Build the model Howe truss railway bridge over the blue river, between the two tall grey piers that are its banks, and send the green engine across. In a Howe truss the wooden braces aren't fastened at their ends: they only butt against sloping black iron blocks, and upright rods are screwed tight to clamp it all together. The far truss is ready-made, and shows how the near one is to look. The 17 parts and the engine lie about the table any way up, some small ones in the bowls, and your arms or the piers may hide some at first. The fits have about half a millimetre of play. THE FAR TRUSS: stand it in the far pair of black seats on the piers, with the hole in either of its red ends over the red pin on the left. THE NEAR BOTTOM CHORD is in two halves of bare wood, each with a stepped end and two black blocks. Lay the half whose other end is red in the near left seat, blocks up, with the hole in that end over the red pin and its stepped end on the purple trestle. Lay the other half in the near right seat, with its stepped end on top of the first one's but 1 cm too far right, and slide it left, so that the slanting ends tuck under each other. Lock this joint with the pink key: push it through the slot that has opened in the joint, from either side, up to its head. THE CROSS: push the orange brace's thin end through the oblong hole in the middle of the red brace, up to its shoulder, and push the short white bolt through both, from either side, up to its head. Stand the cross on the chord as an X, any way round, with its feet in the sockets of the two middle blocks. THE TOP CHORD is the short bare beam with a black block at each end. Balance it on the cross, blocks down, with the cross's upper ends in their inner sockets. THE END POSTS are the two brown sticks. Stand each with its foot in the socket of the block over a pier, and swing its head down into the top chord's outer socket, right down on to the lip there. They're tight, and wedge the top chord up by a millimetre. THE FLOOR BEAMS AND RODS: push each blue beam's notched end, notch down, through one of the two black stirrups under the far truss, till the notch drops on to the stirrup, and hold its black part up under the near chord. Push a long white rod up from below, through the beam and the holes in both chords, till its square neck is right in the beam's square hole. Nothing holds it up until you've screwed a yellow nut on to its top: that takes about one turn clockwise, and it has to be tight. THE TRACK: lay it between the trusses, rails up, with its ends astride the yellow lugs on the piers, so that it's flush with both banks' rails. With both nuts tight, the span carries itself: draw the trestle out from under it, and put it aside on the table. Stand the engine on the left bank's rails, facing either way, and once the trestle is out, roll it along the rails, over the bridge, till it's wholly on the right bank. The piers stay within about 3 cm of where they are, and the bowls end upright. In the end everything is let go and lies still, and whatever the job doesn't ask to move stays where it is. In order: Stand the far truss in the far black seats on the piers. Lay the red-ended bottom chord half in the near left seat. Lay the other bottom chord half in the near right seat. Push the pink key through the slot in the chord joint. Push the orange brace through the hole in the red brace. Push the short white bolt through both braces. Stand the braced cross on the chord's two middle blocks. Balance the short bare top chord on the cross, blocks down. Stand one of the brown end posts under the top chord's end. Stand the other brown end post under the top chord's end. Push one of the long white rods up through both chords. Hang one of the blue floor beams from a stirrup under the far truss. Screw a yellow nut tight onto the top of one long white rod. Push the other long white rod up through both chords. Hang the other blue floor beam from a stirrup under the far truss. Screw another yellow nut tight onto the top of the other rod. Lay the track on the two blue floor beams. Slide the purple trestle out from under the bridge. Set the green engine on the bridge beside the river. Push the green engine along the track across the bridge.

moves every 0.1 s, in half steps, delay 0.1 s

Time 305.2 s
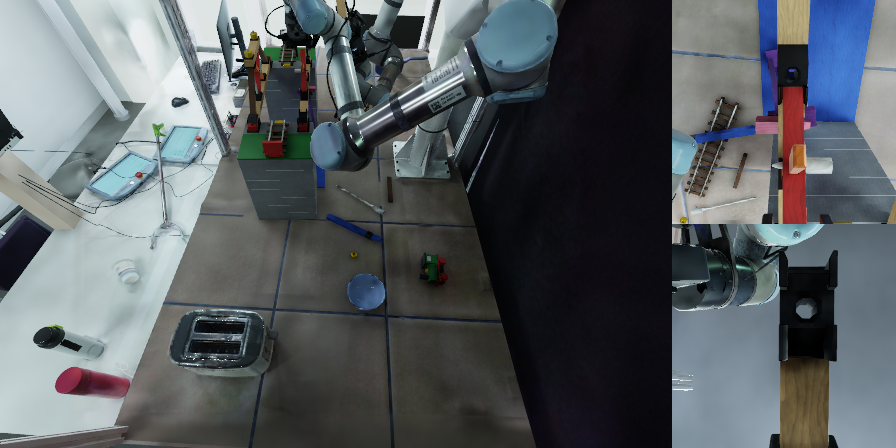C555 R505600556464411473593463500031 L470630531499591542400500497034

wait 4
L500498502
L502492508496502496500
L507480516494502492500
L514464527489504487500
L522446535485506483500
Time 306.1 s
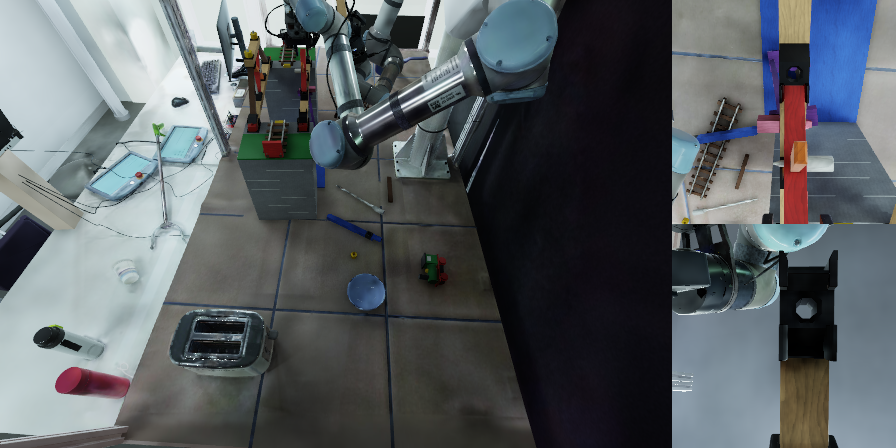C555 R505600556465411473593463500031 L471630532500591541400501498034

L534426544483506479500
L549408549483506475500
L563392555482506471500
L577376558484506469500
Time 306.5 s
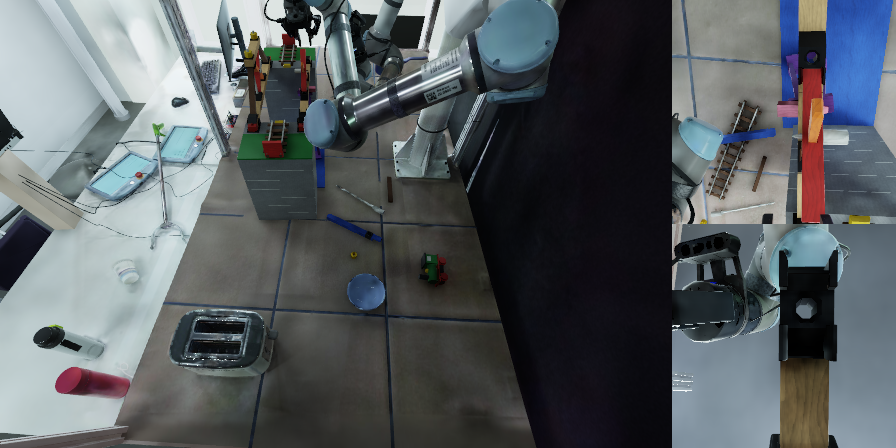C555 R505600556465411473593463500031 L475620538510594534401511500034

L589366559486504467500
L599358559490504466500
L605356554492502468500
L605362550494500470500
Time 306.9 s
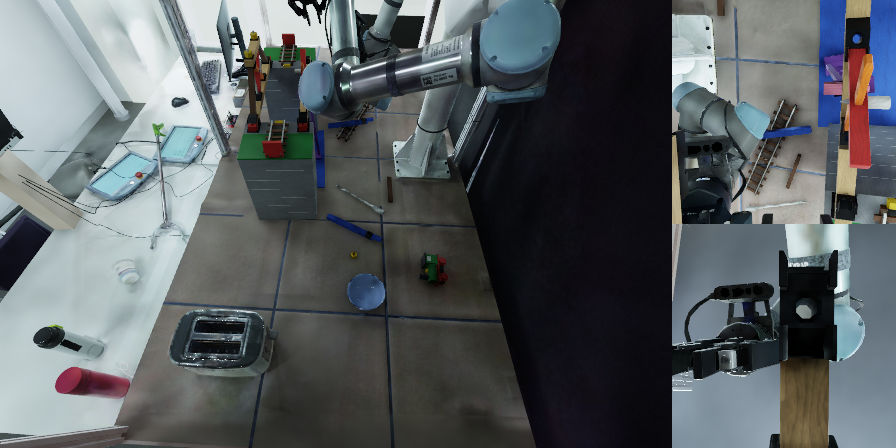C555 R505600556465411473593463500031 L484607544522593528403523501034

L598374543497500474500
L586392535499498478500
L566418526499498484500
L543446518499498490500
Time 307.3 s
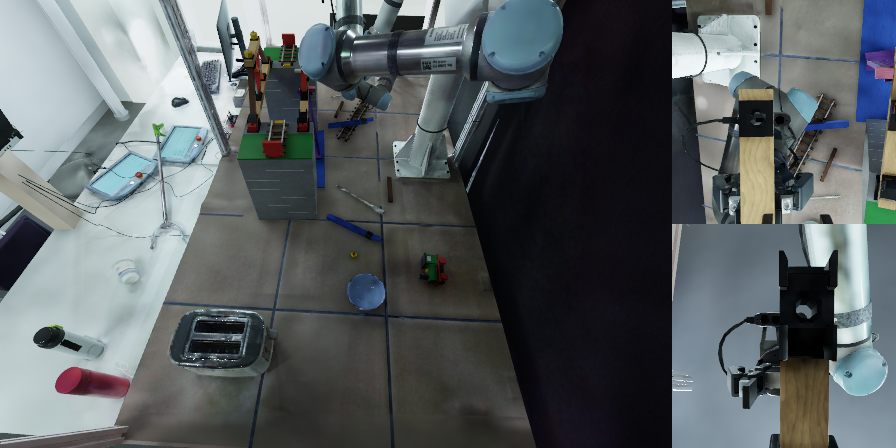C555 R505600556465411473593463500031 L497591550534590527406535500034

L525468511
L512482505
L506490502
L502494500
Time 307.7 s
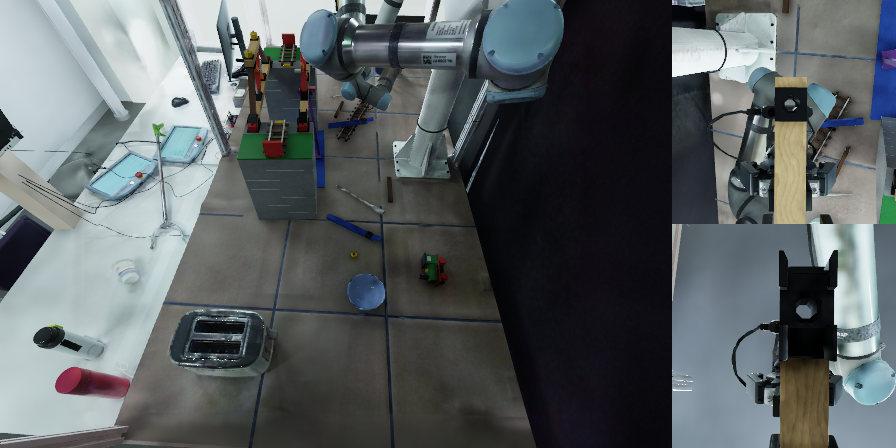C555 R505600556465411473593463500031 L500587551536589527407537500034

hold
hold
hold
hold
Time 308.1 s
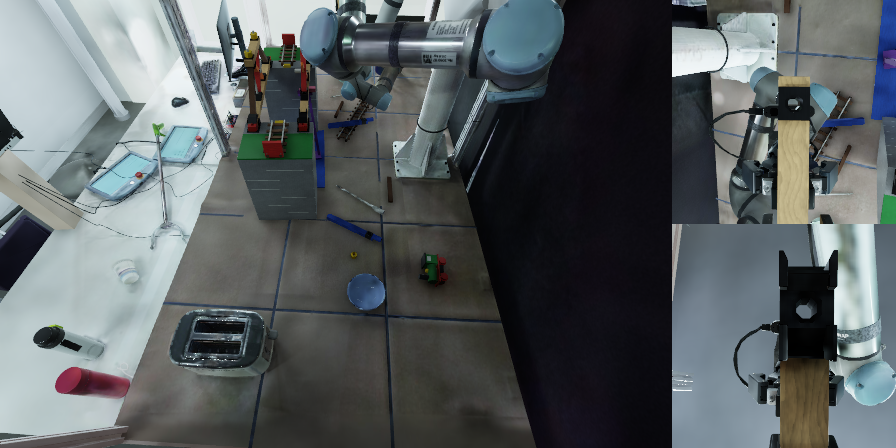C555 R505600556465411473593463500031 L500586551536589527407537500034

hold
L504514500502500500516
L508524498502502502516
L514536497502502502516
L514538497500502500516
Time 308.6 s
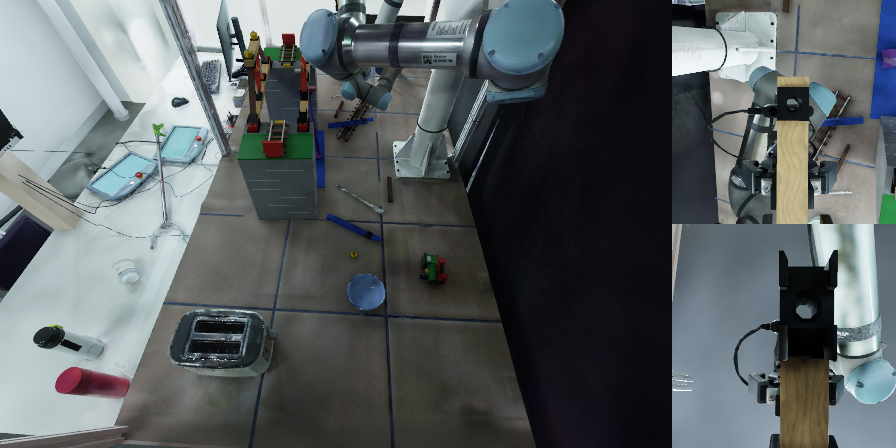C555 R505600556465411473593463500031 L501587551535589527407537500048

L516542499
L516544499
L518544499500500500500
L518544499
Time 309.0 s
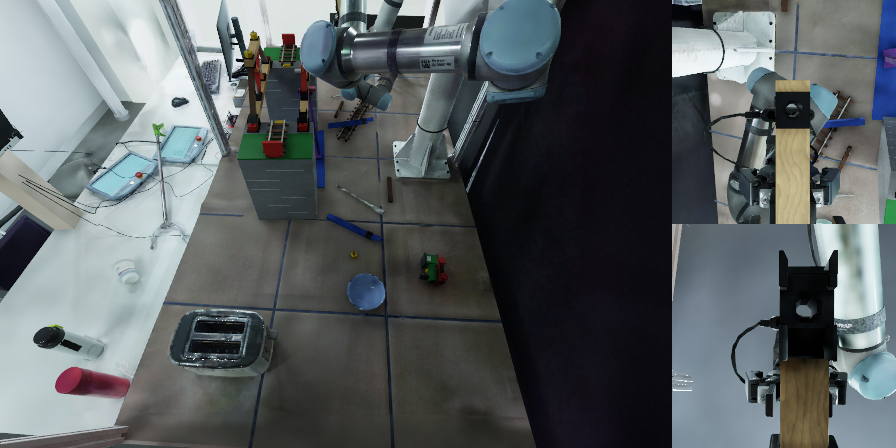C555 R505600556465411473593463500031 L502591551535590527407536501050

L516542499
L516538499
L512530501
L510528501
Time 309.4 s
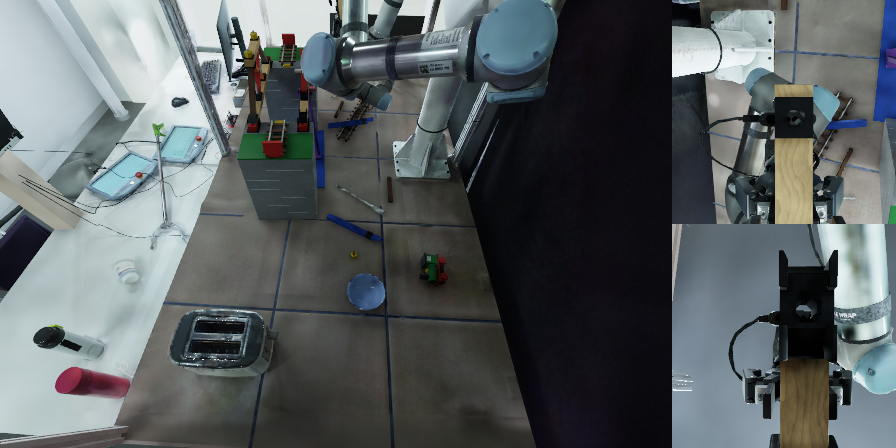C555 R505600556465411473593463500031 L504596550535590528407536500050

L510526503
L510526503
L510526503
L510524503
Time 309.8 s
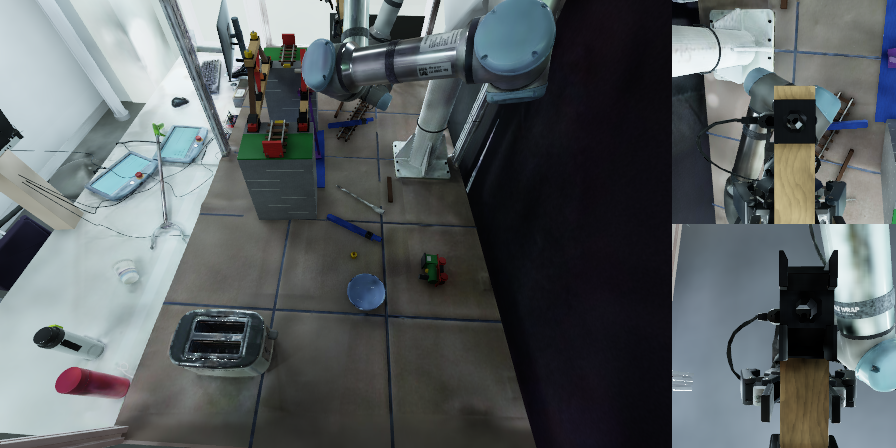C555 R505600556465411473593463500031 L505599551535590528407536500050

L508522504
L508520504
L506520502
L506516502
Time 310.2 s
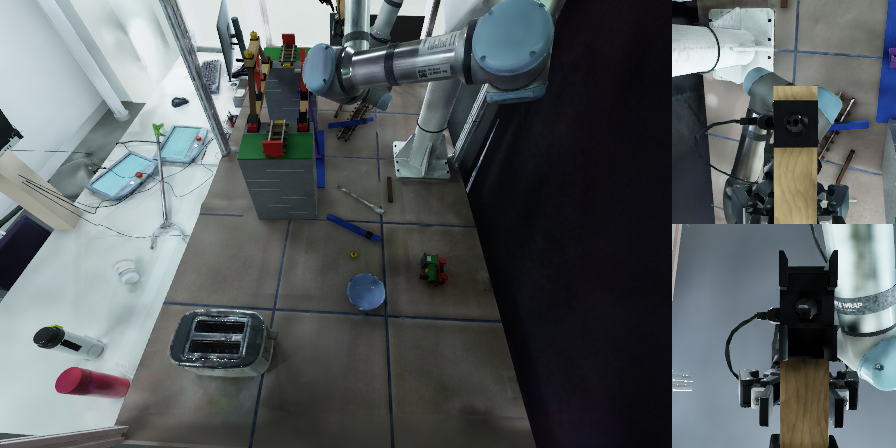C555 R505600556465411473593463500031 L506601551535590528407536500050

L506516502
L506514502
L506514502
L506514502
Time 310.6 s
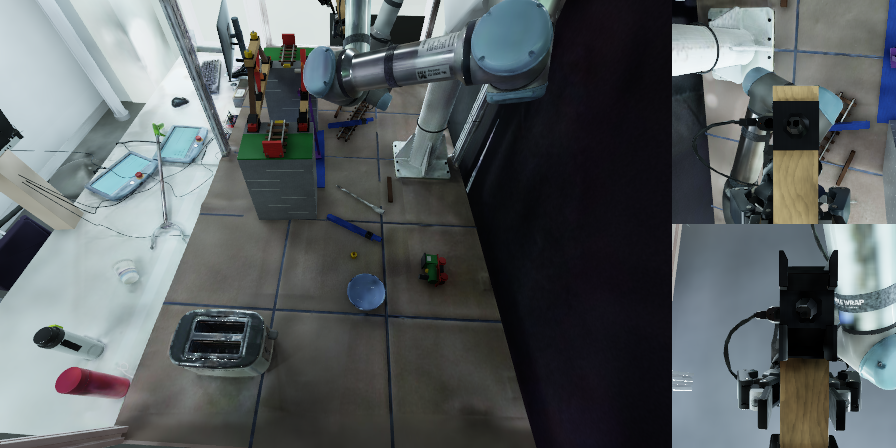C555 R505600556465411473593463500031 L506602551535590528407536500050

L504512502
L504512502
L504512502
L504512502
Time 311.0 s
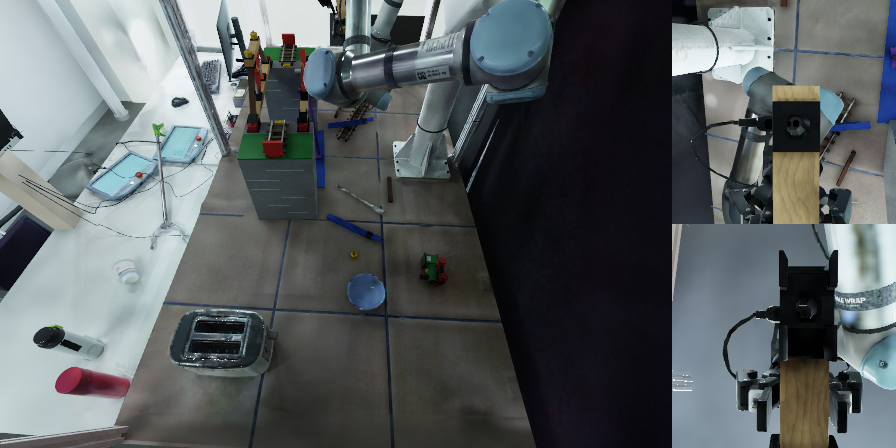C555 R505600556465411473593463500031 L507603552535590528407536500050

L506512502
L506514502
L506514502
L504514502
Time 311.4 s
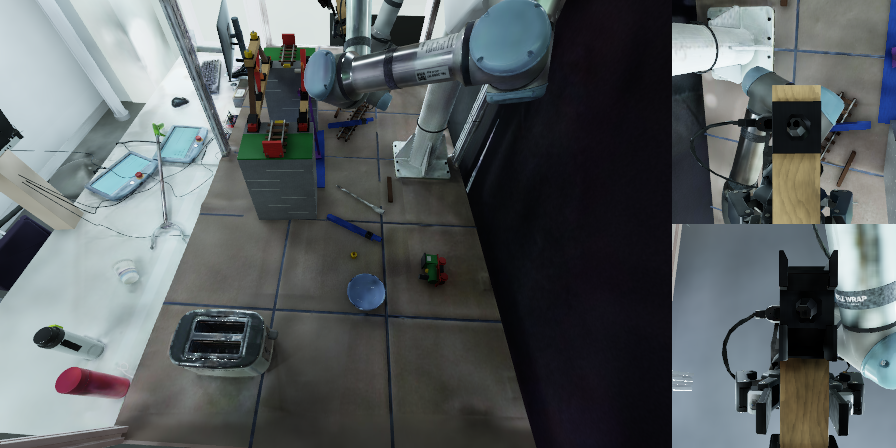C555 R505600556465411473593463500031 L507604552535590528407536500050

L504512502
L504510502500500502460
L504508502500500502460
L504506502500500502460
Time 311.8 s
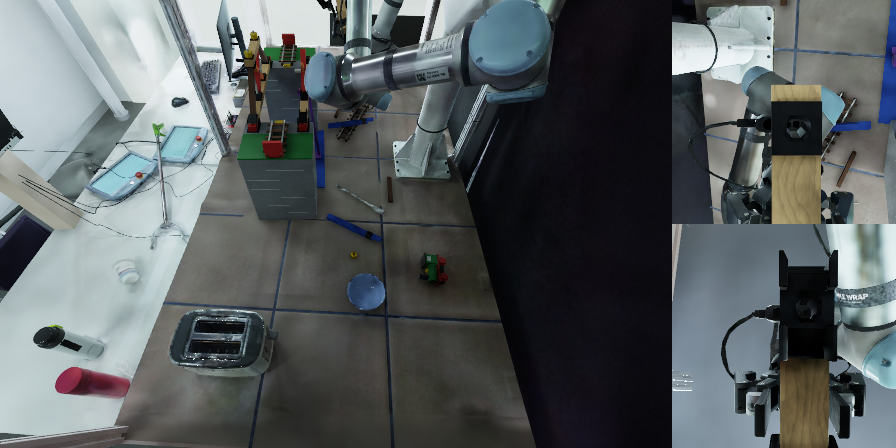C555 R505600556465411473593463500031 L507605552534590528407536500050

L502506500
L502504500500500500465
L502504500500500500469
L502504500500500498469
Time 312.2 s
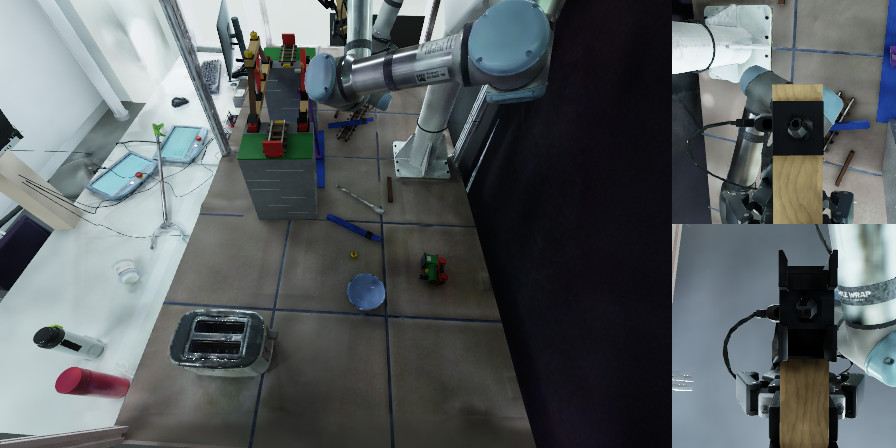C555 R505600556464411473593463500031 L507605552534590528406535500031

L502504500500500498469
hold
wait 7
R500500500500500500517
R500500500500500500517
